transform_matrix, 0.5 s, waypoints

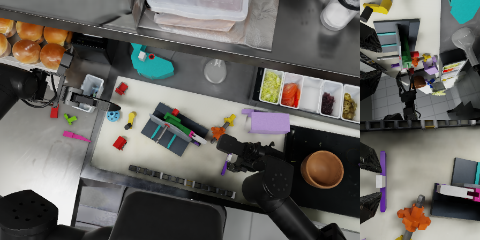R 311 -161 61, 4 25 -97, 99 -14 1, 36. L 366 253 180, 4 -93 -37, -27 -37 89, 32. Camera 153 -9 1110, 23 6 -97, 23 -97 0
right matrix: 0.135 0.990 0.042 0.311 0.959 -0.141 0.245 -0.161 0.249 0.007 -0.969 0.061; gripper: 0.036
left matrix: 0.962 -0.271 0.040 0.366 -0.066 -0.371 -0.926 0.253 0.266 0.888 -0.374 0.180; gripper: 0.032

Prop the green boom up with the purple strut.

right matrix: 0.136 0.990 0.040 0.310 0.959 -0.141 0.246 -0.157 0.250 0.005 -0.968 0.054; gripper: 0.007
left matrix: 0.962 -0.271 0.039 0.366 -0.067 -0.370 -0.927 0.253 0.266 0.889 -0.374 0.180
